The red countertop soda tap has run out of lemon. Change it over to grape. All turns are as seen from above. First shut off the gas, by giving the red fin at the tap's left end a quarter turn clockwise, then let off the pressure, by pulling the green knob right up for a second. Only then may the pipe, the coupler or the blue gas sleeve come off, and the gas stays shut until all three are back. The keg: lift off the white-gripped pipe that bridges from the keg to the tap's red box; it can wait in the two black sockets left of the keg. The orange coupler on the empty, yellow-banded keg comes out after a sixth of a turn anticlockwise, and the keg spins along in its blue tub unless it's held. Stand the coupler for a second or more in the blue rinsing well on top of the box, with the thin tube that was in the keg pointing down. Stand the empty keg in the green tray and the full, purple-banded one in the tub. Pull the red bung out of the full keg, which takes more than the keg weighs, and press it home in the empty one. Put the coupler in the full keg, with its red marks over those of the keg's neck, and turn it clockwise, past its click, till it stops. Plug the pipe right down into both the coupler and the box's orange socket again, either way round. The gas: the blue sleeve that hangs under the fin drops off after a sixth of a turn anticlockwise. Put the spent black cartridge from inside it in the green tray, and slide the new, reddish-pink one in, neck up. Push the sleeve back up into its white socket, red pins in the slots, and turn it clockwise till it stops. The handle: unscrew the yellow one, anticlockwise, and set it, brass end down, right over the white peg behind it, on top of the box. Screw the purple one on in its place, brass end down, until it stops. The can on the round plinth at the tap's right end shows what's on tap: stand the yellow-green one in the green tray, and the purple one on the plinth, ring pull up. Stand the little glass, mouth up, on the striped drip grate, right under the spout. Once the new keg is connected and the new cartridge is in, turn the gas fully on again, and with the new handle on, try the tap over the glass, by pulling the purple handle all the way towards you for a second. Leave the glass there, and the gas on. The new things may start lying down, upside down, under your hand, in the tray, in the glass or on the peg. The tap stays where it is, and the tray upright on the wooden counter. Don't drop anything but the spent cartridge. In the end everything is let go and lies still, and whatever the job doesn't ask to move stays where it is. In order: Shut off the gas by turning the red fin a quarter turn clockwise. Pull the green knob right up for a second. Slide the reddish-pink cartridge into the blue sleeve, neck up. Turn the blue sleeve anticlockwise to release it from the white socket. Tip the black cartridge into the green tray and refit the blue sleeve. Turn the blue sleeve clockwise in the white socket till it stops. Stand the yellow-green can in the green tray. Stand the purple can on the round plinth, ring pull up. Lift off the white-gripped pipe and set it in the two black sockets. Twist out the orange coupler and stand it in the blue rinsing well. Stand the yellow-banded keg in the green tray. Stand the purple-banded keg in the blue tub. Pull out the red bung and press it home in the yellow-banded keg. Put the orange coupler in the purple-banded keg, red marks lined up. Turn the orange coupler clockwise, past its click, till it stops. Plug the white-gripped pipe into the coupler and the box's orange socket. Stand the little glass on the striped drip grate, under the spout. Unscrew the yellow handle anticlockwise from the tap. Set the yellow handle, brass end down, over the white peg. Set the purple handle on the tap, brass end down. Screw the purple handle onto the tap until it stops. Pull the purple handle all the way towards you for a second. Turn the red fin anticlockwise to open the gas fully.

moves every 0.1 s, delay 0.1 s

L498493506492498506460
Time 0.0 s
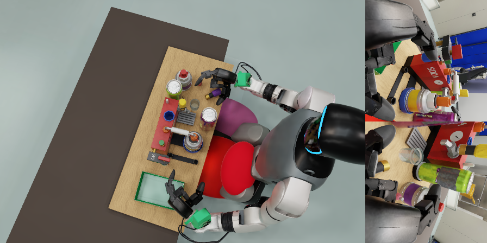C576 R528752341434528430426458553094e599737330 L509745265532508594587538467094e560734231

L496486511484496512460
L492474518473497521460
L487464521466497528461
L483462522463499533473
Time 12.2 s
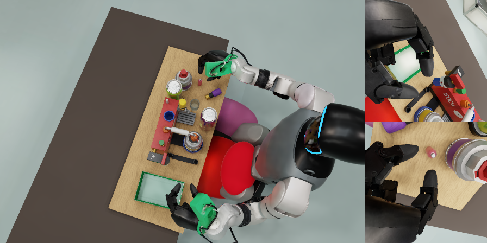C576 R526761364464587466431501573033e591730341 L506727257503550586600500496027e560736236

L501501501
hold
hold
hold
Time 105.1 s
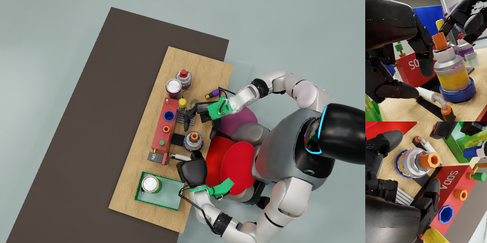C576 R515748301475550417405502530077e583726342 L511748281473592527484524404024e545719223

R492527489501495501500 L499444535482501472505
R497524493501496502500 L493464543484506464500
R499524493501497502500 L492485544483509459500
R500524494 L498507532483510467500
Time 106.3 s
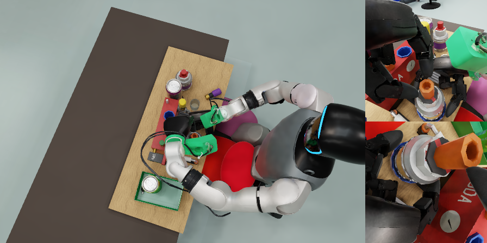C576 R514762299476550417404501528077e581730336 L511740300526596494475500403024e528709250

R500498495 L499497502
R500498497
R500498499
hold
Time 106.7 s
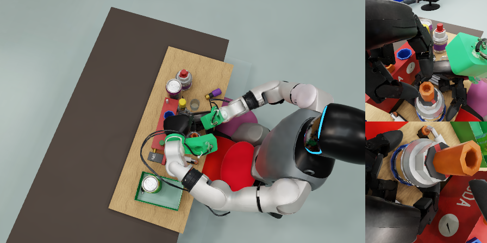C576 R514762298477550417404501527077e581730336 L511739301526596494475501403024e528708250

hold
hold
hold
L502507499500500501516
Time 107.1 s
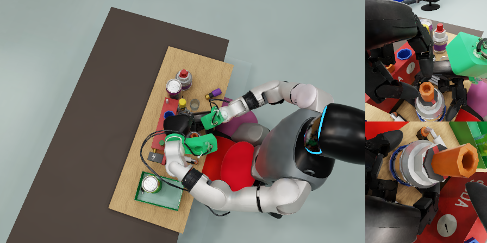C576 R514762298477550417404500527077e581730336 L511739301526596494475501403024e528709250

L504514499500500501516
L505519498499501501514
L505522497498501501510
L504517498498501501507
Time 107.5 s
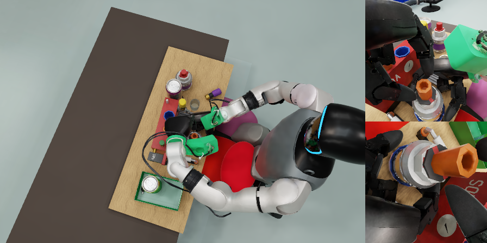C576 R514762298477550416404500527077e581730336 L512743301525597496475503403034e529710249

L502511497498500501506
L501506498498500501505
L501505498498500500505
L501504498498501500505
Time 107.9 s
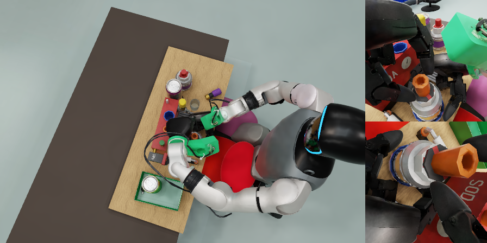C576 R514762298477550417404500527077e581730336 L512745301525597496475502403036e529711249

L501504498498501500505
L501503498499501500505
L500501499500500501505
L500501500500500500505
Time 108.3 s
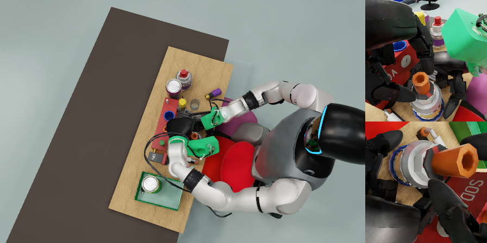C576 R514762298477550417404500527077e581730336 L512746300525597495475501403036e529711249

hold
hold
hold
hold
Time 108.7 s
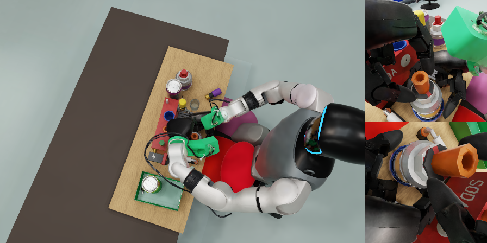C576 R514762298477550417404500527077e581730336 L512746300525597494475501403036e529711249

R499500499500500500460 L501500500500500500461
R499500499500500500460 L501500499499500500461
R499500500501500500460 L501500499500500500476
R500501500501500500460 L501501499500500500483
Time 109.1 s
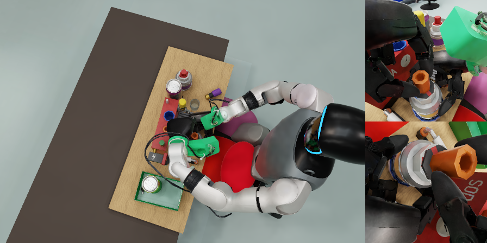C576 R514762298477550417404500526063e581730336 L513746300525597494475500403021e529711249

R500501500500500500460 L501501499500500500483
R500500500500500500460 L501500500500500500483
L501500500500495500490
L501501499500491500490
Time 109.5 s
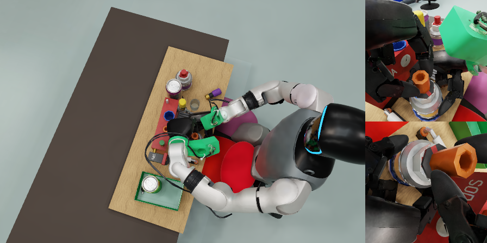C576 R514762298477550417404500526063e581730336 L513746300524597494476500403021e530712247

L501500499500485500490
L500500500500482499490
L500500500500478499490
L501500500499476500490
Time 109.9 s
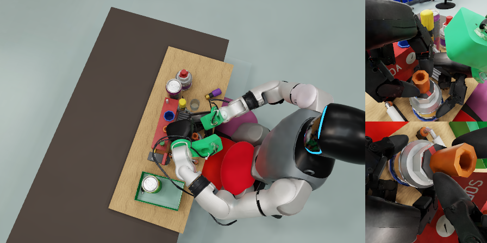C576 R514762298477550417404500526063e581730336 L513746300526597500497501400021e533716242

L501499500499472500490
L500499500500470500490
L500499499500469500490
L500499499500469501490
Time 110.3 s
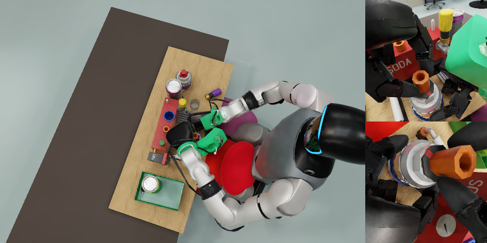C576 R514762298477550417404500526063e581730336 L512746299524597509531501405021e537721238

L501499499500470501490
L501499499500472501490
L501500499500475501490
L501500499500477501490e510512513
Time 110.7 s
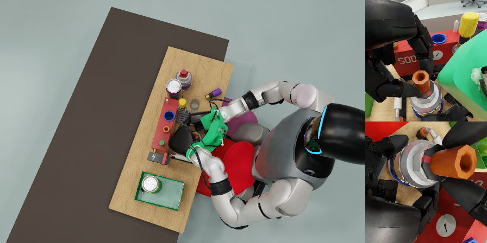C576 R514762298477550417404500526063e581730336 L513746298520597516562500421021e541725239

L501500499500481501490e509511512
L501500499500485501490
L501500500500492501490
L501500499500496501490
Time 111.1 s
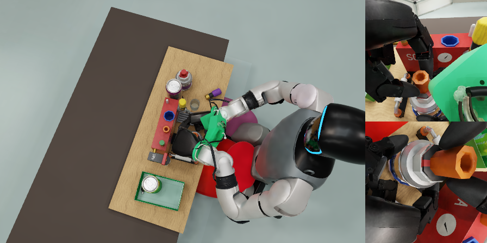C576 R514762298477550417404500527063e581730336 L513746298517596520576500434021e543728242

hold
hold
hold
hold
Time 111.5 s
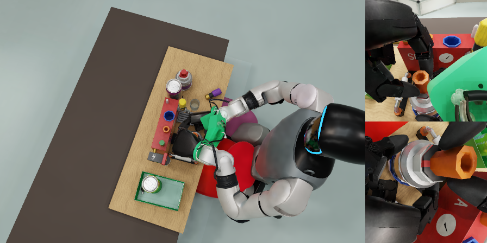C576 R514762298477550417404500527063e581730336 L513746298517596520576501435021e543728243

hold
hold
hold
L500497500
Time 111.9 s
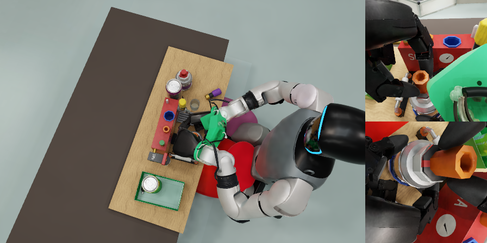C576 R514762298477550417404500526063e581730336 L513746298516597520576501435021e543728243

L500494500
L500492500
L500492501
L500494501
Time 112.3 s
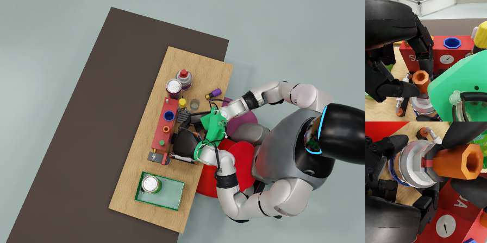C576 R514762298478550417403500526063e581730336 L513744298516597520576501435021e543728243

L500497501
L499498500
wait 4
L500489500
L500479500
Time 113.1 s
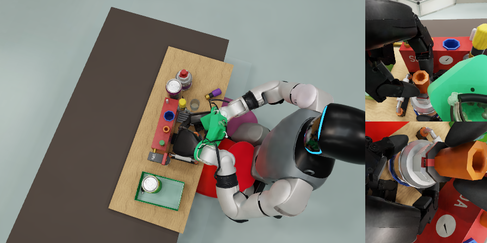C576 R514762298477550417404500526063e581730336 L513743298517596520576500435021e541726243

L500471500
L499469500
L488467507500502498490
L477466514500505496490
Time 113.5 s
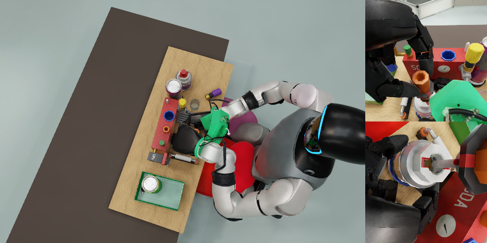C576 R514762298477550417404500526063e581730336 L512731300515597520574502433021e536720246

L463472524501505495490
L456479531501504496490
L453495536500502498490
L454508536499502500490
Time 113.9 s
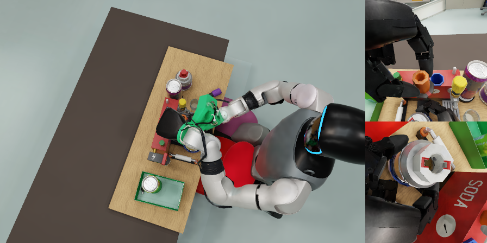C576 R514762298477550417404500526063e581730336 L498722311517597519570502428021e530712256

L469525523
L482535509
L492535501
L497531501
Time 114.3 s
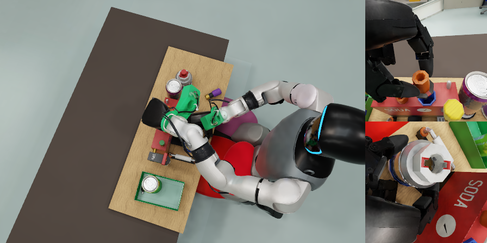C576 R514762298477550417404500526063e581730336 L491733317518597517569500428021e531709264

L498524500
L499519501
L499510501
L500504502
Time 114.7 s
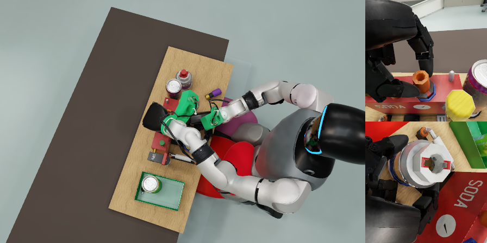C576 R514762298477550417404500526063e581730336 L490740317518597517569500428021e532711264

hold
hold
hold
hold
hold
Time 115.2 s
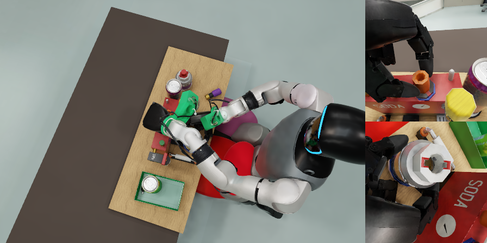C576 R514762298477550417404500526063e581730336 L490740317518597518569500428021e532712264

hold
hold
hold
R500490500 L500499500500501501540
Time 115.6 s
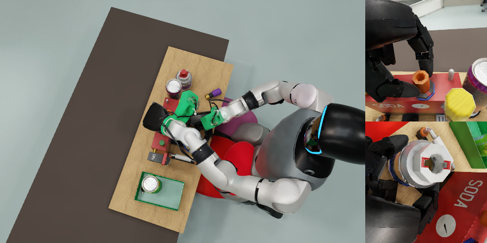C576 R514762298477550417404500526063e581730337 L490741317518597518569500428021e532712264

R500481500 L500499500500501501540
R503463498500500500490 L500499500500501501533
R506451498500500499490 L500499500500500500522
R509441500499499501490 L500500500500500500515
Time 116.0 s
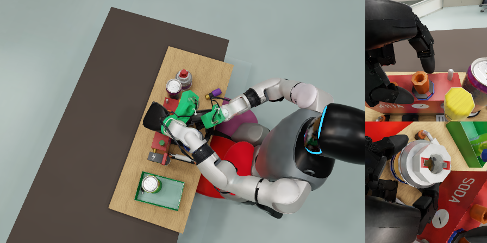C576 R515750299478552418404502527063e581727340 L491740317518597518569501427048e532711264

R511438502499499502490 L499500499500500500511
R506446503 L497489497500500500508
R500455501 L496479496500500500506
R498475502 L499466486504500495506
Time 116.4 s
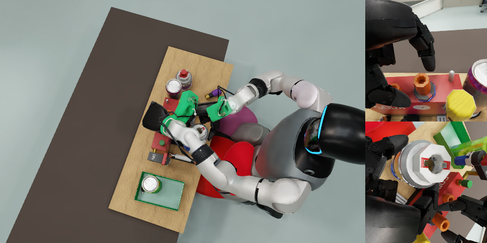C576 R517734299478551417404501526063e580724343 L490737317517597517568501427052e531711262

R499489502 L504459477509501491505
R499496501 L516455468515501486505
R498496501 L528456465518501482505
R498497501 L541462466519501480505
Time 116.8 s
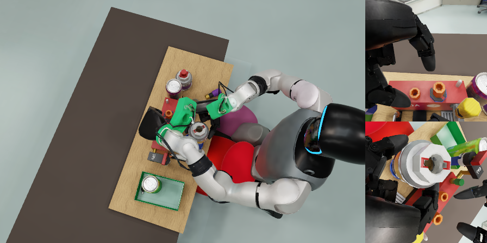C576 R517732300478551417404501527063e578723344 L495722304534589531569499427053e530712252

R499497501 L547466469520501480505
R499498500 L545481479518502483505
R499498500 L539492486516503487500
L522499493510502492500
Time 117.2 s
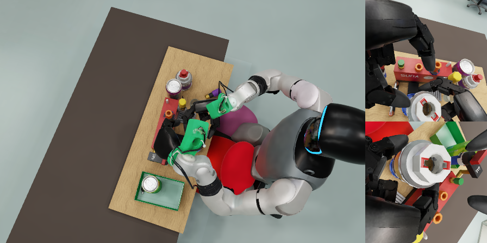C576 R516732300477551417404501527063e578723344 L509717298550575544567500425053e533717244

L509498497505500496500
L501498499
hold
hold
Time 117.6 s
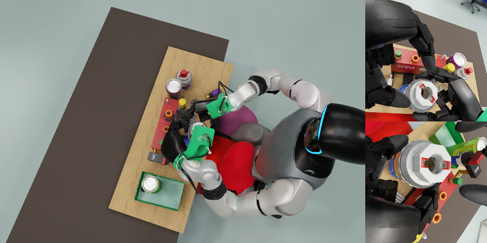C576 R516731300477551417404501527063e578723344 L512716297552571547566501425053e535720243

L499501498
L499501498
L499501499
hold
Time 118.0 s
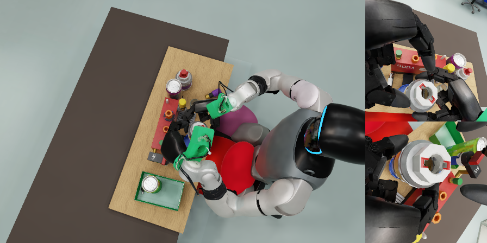C576 R516731300477551417404501527063e578723344 L512716297552571548566501425053e535720243

hold
L503506503
L506511506499500501500
L506509505
L505508505
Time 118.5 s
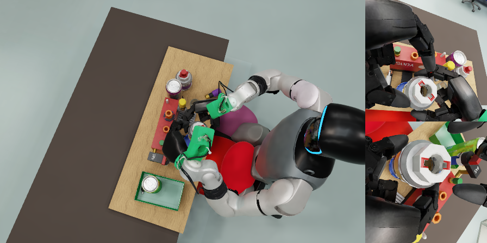C576 R516731300477551417404501527063e578723344 L513719298553570547566501425053e536721243

L505509505
L506510506
L504506504
L503505503
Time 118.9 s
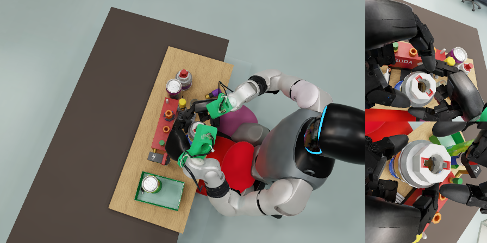C576 R516731300477551417404501527063e578723344 L515721300553570547566501425053e538723244

L503506503
L504507504
L505507505
L504506504
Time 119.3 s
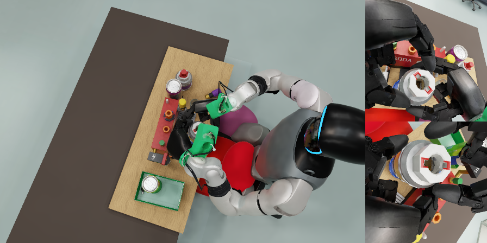C576 R516731300477551417404501527063e578723344 L516723301553571547566501425053e539724244

L503503503
L501501501
hold
hold
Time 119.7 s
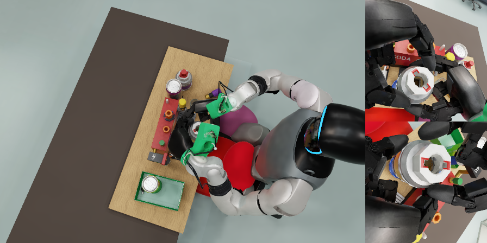C576 R516731300477551417404501527063e578723344 L517724301553571547566501425053e539725244

L501501501499500502460
L501501501499500501460
L500500500499500501460
L500500500499500500464
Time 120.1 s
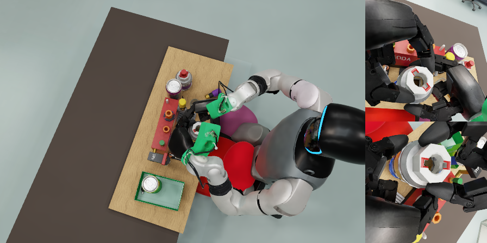C576 R516731300477551417404501527063e578723344 L517724301552572547566501425040e539725244

L500500500500500500464
L500500500500500500464
hold
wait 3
R500500500500499500522 L498498486500495500490
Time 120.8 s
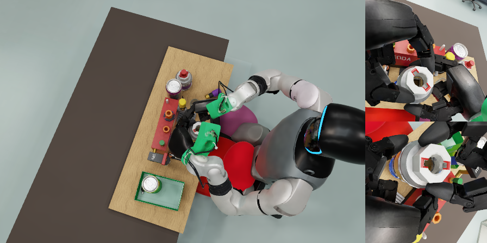C576 R516731300477551417404501527063e578723344 L517724301552572547566501425040e540725243

R500500500500499500522 L496497471500490500490
R500500502500500501517 L490498450501481499490
R501503502500500499511 L487497441503476499490
R501503501500500499508 L482500437505473500490
